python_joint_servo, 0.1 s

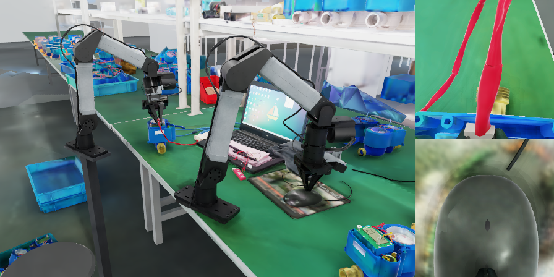R joints -44 102 66 -55 0 -8, 221 -522 49, -1 1 -100, -59 -81 0, 0. L joints -26 93 64 -62 41 98, 198 91 123, -30 -58 -75, -85 52 -6, 12. Camera -626 -832 544, 72 59 -37, 64 -77 0
right.servo_j([-0.764, 1.777, 1.152, -0.953, 0.000, -0.141])
right.gripper.move(0.000)
left.servo_j([-0.455, 1.630, 1.122, -1.090, 0.718, 1.707])
left.gripper.move(0.012)

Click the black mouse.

right.servo_j([-0.764, 1.761, 1.184, -0.994, 0.000, -0.141])
left.servo_j([-0.455, 1.635, 1.120, -1.094, 0.715, 1.708])
left.gripper.move(0.000)
